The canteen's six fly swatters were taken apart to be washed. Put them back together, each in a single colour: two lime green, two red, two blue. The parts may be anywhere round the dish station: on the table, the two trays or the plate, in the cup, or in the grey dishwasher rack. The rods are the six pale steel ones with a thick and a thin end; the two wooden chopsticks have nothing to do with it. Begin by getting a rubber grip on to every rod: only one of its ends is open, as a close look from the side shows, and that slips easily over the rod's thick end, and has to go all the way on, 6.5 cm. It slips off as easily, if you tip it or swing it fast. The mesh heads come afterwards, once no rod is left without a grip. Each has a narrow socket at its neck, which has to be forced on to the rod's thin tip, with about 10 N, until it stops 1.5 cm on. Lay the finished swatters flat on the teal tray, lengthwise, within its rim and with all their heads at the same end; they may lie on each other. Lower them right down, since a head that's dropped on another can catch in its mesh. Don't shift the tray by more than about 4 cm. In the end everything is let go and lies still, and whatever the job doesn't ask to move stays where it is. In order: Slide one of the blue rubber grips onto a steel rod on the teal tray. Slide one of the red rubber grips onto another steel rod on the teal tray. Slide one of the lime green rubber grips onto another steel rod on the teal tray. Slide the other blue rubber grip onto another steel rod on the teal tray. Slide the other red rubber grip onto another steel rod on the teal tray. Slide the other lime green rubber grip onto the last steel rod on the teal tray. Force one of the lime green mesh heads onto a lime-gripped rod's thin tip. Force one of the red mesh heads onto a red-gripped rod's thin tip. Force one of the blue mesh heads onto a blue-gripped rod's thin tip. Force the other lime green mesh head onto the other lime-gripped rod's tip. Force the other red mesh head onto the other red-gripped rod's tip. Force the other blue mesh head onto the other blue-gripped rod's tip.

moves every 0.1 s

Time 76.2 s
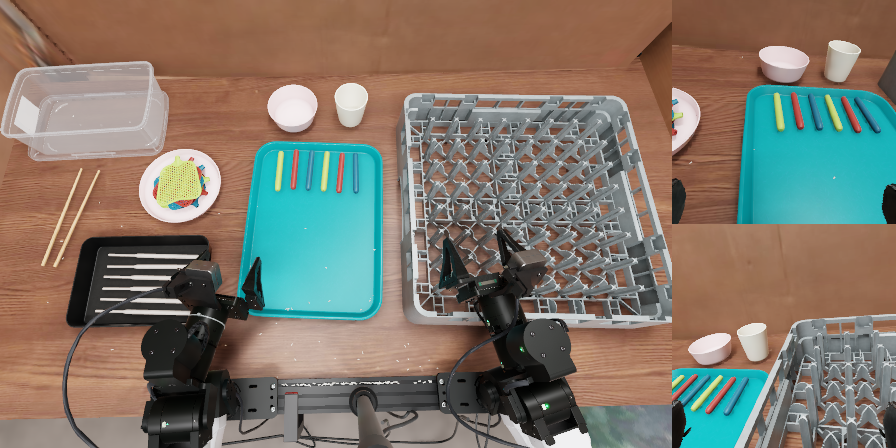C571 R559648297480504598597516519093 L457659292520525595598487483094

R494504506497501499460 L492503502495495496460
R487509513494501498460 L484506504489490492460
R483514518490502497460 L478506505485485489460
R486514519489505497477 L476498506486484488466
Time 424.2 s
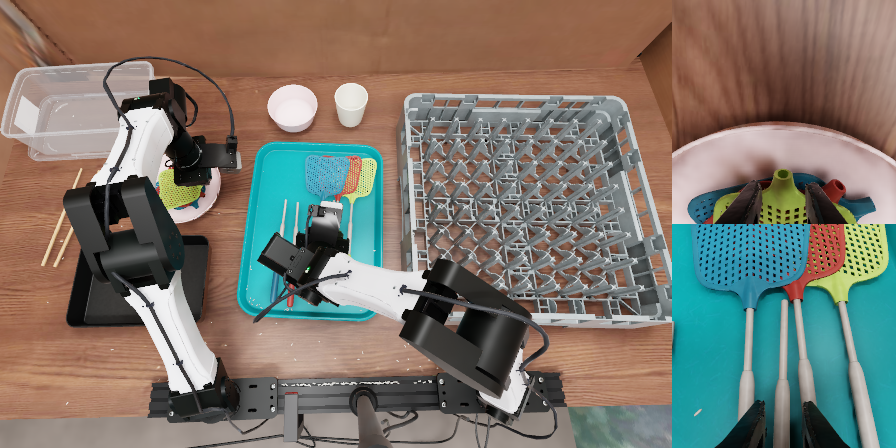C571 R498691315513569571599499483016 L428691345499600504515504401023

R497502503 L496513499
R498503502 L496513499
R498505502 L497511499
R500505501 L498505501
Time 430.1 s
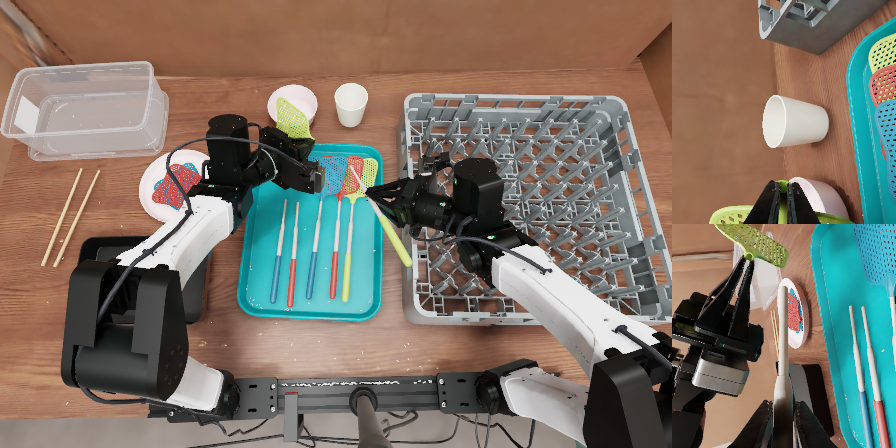C571 R516654318415534540528594480009 L491658348567540563491588454006

R501477502498496517492 L528484486510508491495
R502478504498497516492 L528487485509509492495
R502481503498499512492 L523492485506508494495
R501482504498499511492 L519496485504507495495
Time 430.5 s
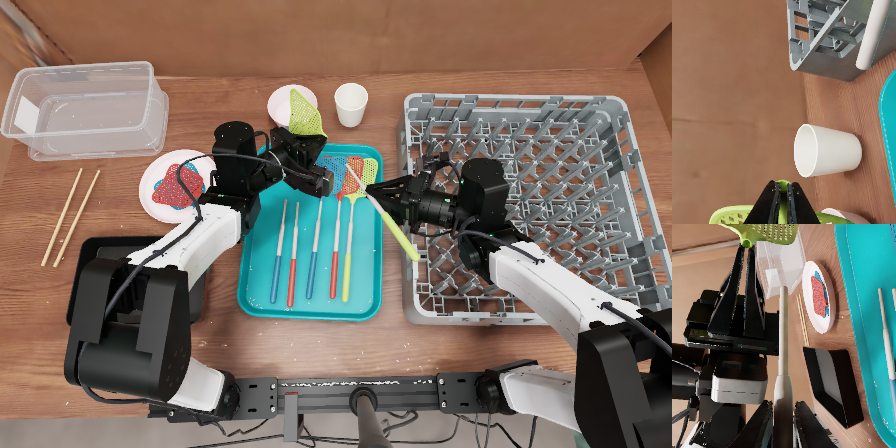C571 R516652319409523536515596477009 L497654347573528563494594465006

R501482506500500510492 L517498485504506495495
R502483507500500510492 L516498485504506495495
R502484507500501509492 L516499485503506495495
R502484507500501509492 L515499485503506495495
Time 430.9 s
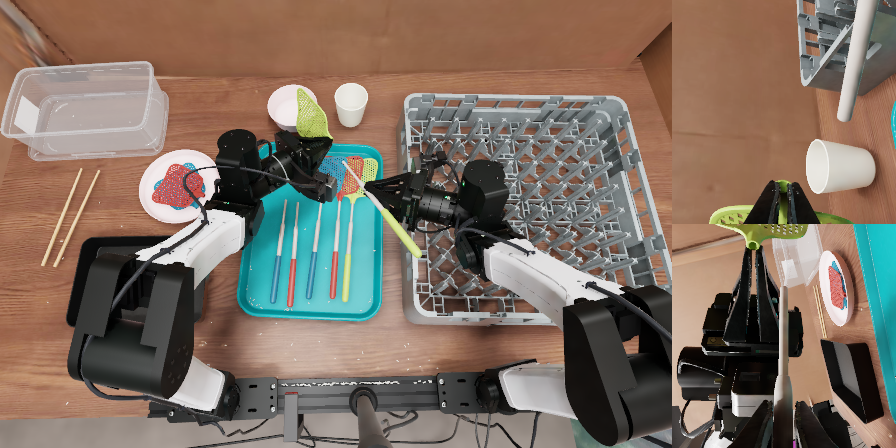C571 R515651320407515534506597475009 L500653345576521561496596472006

R502485507500501508492 L515498485503506495495
R503485507500501507492 L513499486502505496495
R503485506501502505492 L511500487500504497495
R504484506502502503492 L509500489499503498495
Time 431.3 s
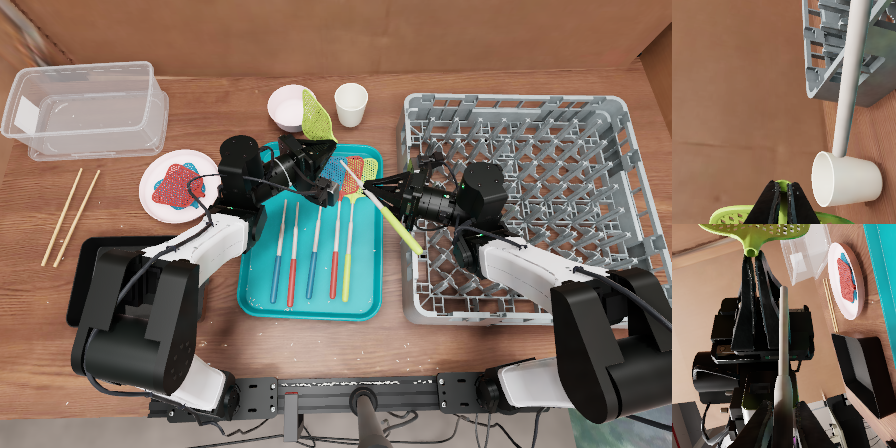C571 R514651321406511532501596471009 L501653344578517560498597475006

R504484505503503502492 L508499491500502498495
R504483506505503502492 L508498491
R504483506505503501492 L508499491
R504485506505503501492 L508499492
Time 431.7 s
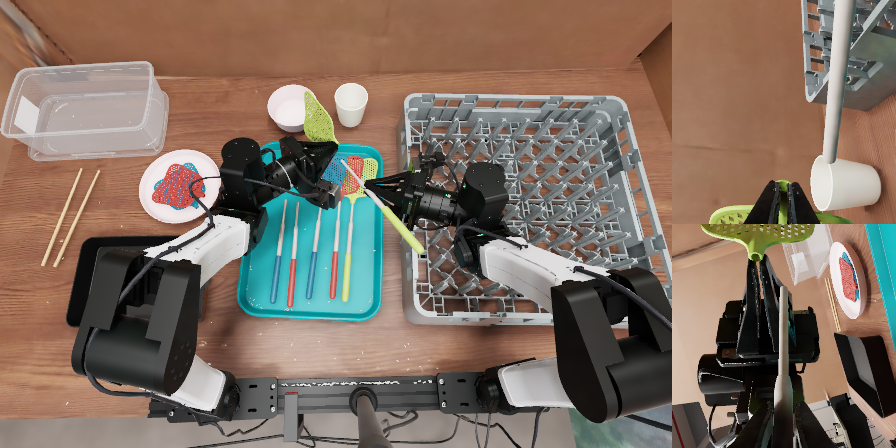C571 R515651321406510532500596471009 L503653342579517559498597475006

R502485505505502501492 L505498494
R501486504505502501492 L502496497
R501487504504502500492 L501496498
R500490503503501500492 L501496499
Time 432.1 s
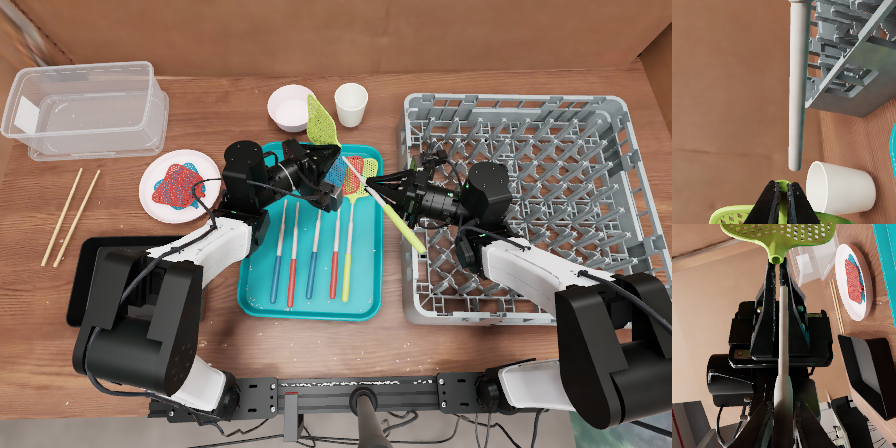C571 R515649321406509533499596473009 L503653341580517558499597474006

R500494503 L501496499
R500497503 L500496499
R500499502 L500496500
L500496500
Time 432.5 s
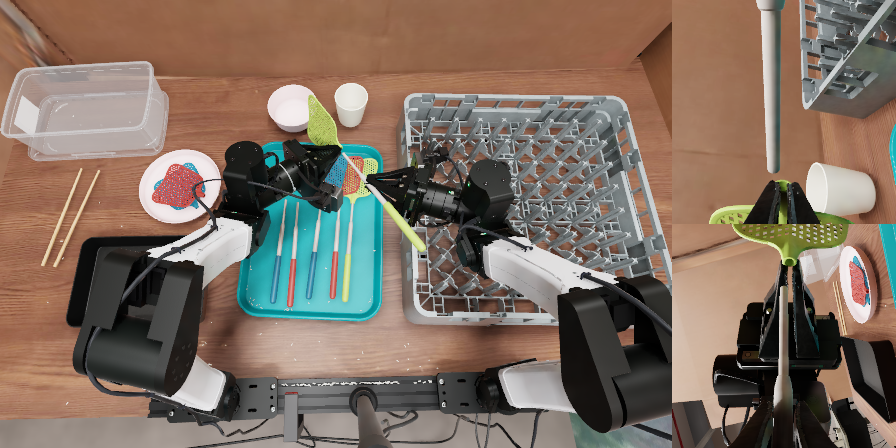C571 R515647322406508534499597474009 L504654341580517558499597474006

L500496500
L500496500
L499497500
L499498500
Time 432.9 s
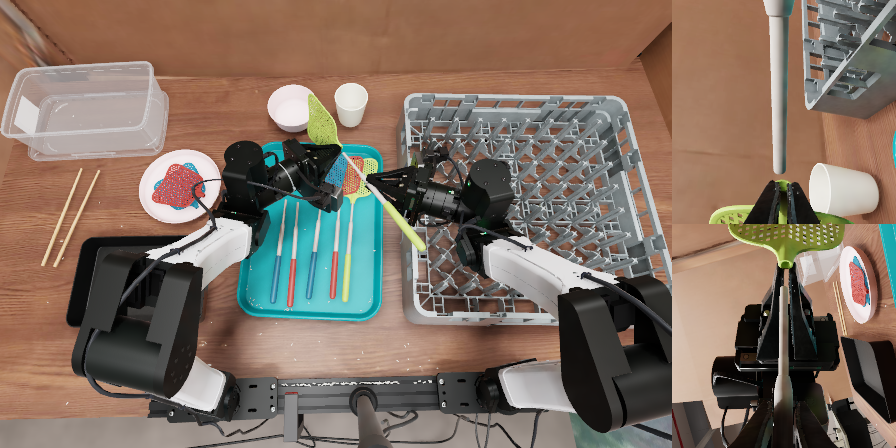C571 R515647322406508534499597474009 L504653341580516558499597475006

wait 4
R500501501499501500492 L500500500499501499495
R500501502498502501492 L501500499498501498495
R501501503497502501492 L502500498497502498495
R501501503496502501492 L502500497497502498495
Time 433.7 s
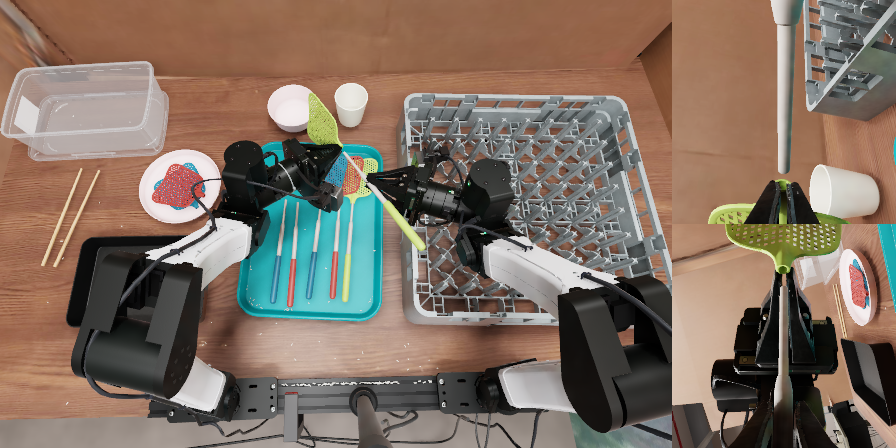C571 R516647322407509535499596474009 L504652341580516558500597474003

R500501502496502501492 L503500496497503498495
R500501502496502502492 L503500496497503498500
R500501501496501502492 L502500497497502498500
R500501500497501501492 L502500498498502499500
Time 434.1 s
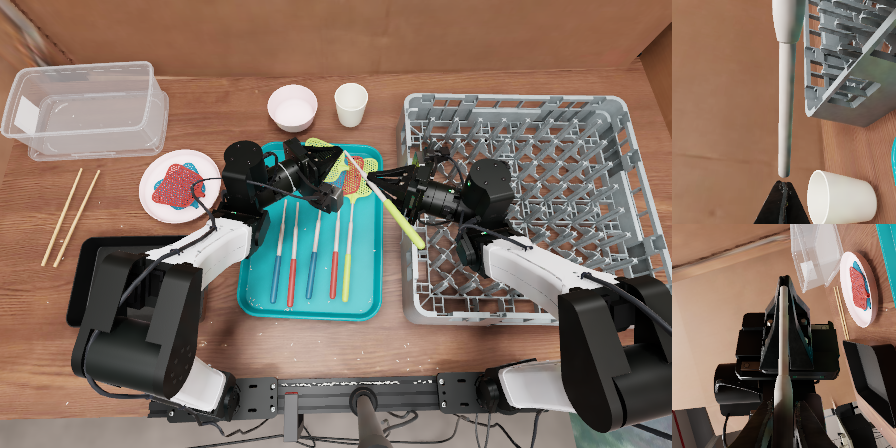C571 R516647323407509536498596472009 L504652340581515556501596473000

R500500500500500500492 L500500500500500500500
hold
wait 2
R511499492 L495501502495497505519
R522498484 L491501503490495510519
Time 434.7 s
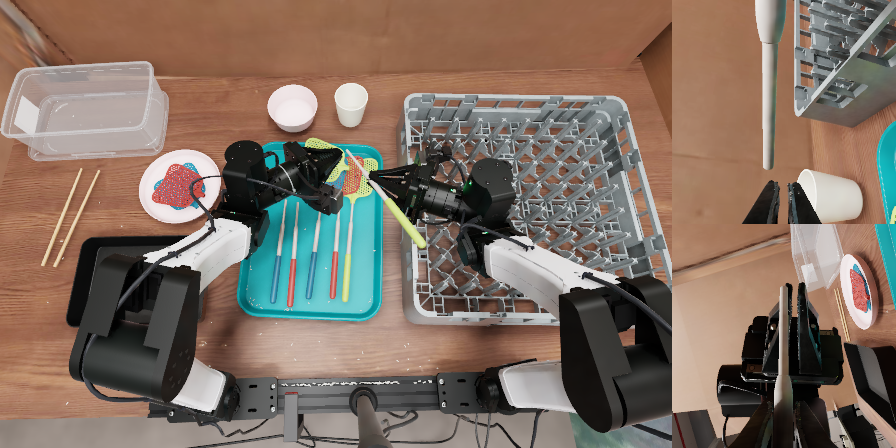C571 R518647323408509538497596472009 L504655339581523555498593464013

R531497476 L488496507489493513512
R531499468 L487485515494492515500
R530500465499496500492 L487486518495491516500
R528501464499495500492 L488490518495491516500
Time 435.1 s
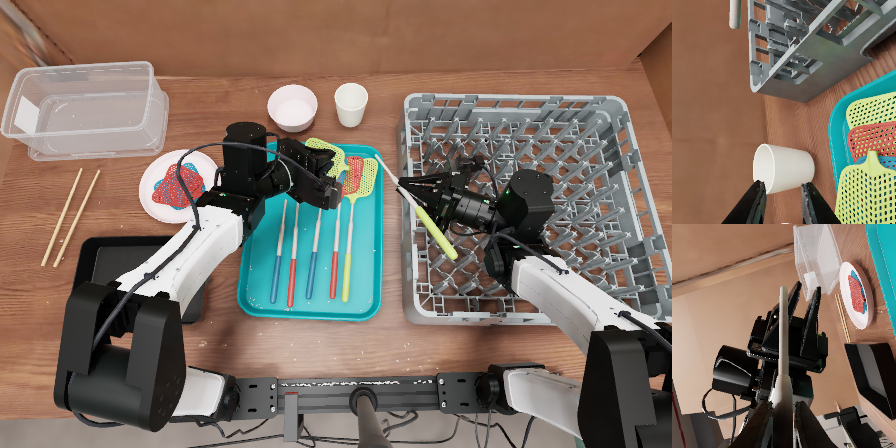C571 R530645318409509541496596471009 L500656339571545554487584447019

R528501463501494500492 L493496518493492516500
R527501463502494500492 L497499517492492517500
R516502470502493500492 L504506519492492517500
R503502478503493500492 L508519521489492517500
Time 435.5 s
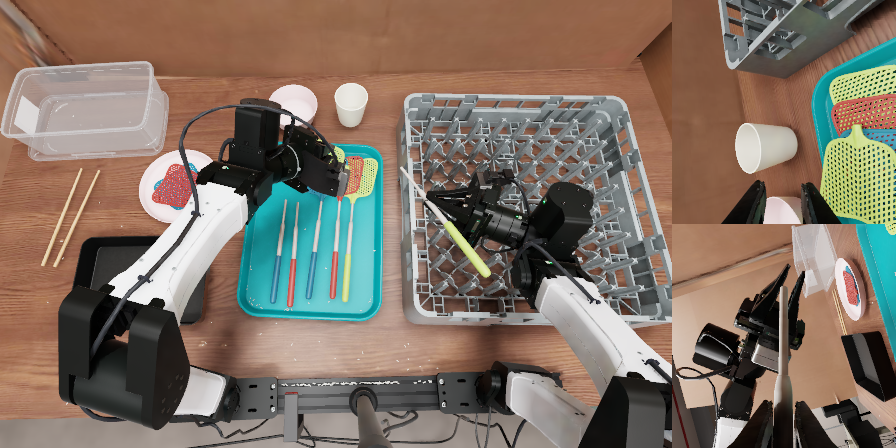C571 R539643311409509541496595471009 L500655341559562552477574437019

R496504484502494500492 L510530520486491518500
R497506488500495501492 L510531520486490518500
R497506489500496501492 L510529520487489517500
R497506489499497501492 L509528520487489517500
